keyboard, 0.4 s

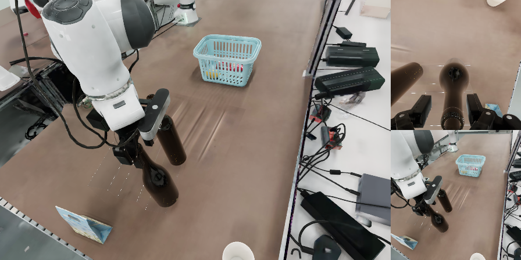R -187 453 323, 1 100 0, -23 0 -97, 51. Camera 742, -8 75 65, 99 11 0

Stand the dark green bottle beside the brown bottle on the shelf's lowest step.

> x1
